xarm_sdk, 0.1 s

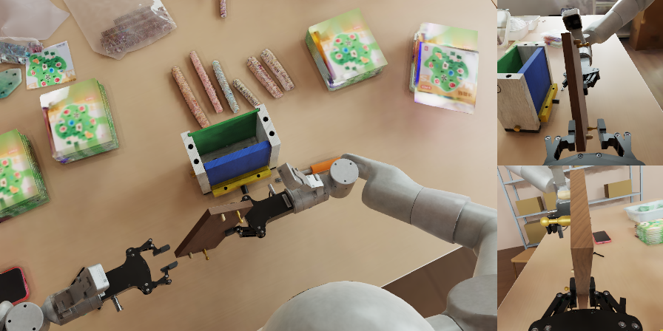R 296 49 140, -9 99 6, 99 10 -14, 14. L 270 183 182, 16 -96 -24, -99 -16 1, 28. Camera 130 64 1126, 27 -9 -96, -32 -95 0
right.set_servo_cartesian([296.2, 49.4, 139.9, -67.3, -81.1, -17.4])
right.set_gripper_position(167)
left.set_servo_cartesian([269.8, 183.0, 182.1, 178.4, -76.0, -78.9])
left.set_gripper_position(336)

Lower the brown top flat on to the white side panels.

right.set_servo_cartesian([293.1, 58.9, 128.9, -96.7, -89.6, 15.9])
right.set_gripper_position(0)
left.set_servo_cartesian([271.8, 183.8, 184.0, 179.9, -76.0, -80.3])
left.set_gripper_position(352)
